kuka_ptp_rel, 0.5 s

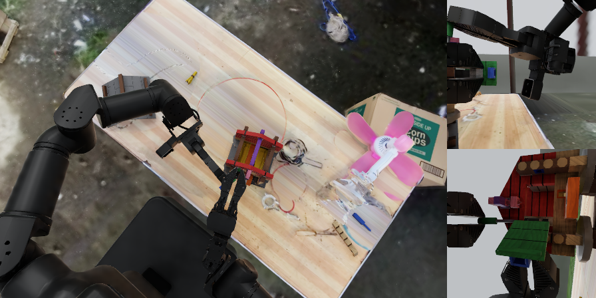R joints -38 -47 91 -122 155 14 70, 421 0 229, 92 33 21, -33 94 -4, 10. L joints -70 37 -91 -60 -69 -64 59, 387 30 134, -20 -98 -1, 1 1 -100, 14. Camera 342 -12 985, 14 11 -98, 62 -78 0

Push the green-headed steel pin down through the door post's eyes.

R: GRIP(0.0)
L: PTP_REL {A1 -0.57, A2 -1.04, A3 -0.45, A4 2.03, A5 -1.32, A6 -0.49, A7 1.99}
L: GRIP(0.0)
